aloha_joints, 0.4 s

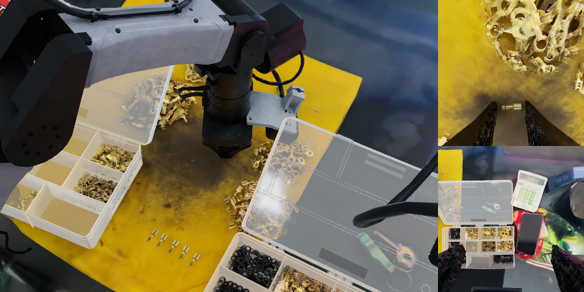R joints -14 78 99 -83 -7 -13, 281 -276 306, 47 1 -88, 1 -100 0, 94. L joints -22 134 108 -65 -1 39, 414 71 14, -1 2 -100, -88 -48 0, 33. Camera 18 -161 739, 45 28 -85, 52 -86 -1
[-0.378, 2.332, 1.878, -1.134, -0.010, 0.689, 0.35, -0.241, 1.357, 1.725, -1.454, -0.117, -0.229, 1.00]

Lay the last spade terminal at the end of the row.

[-0.379, 2.359, 1.888, -1.143, -0.007, 0.688, 0.17, -0.241, 1.357, 1.725, -1.454, -0.117, -0.229, 1.00]
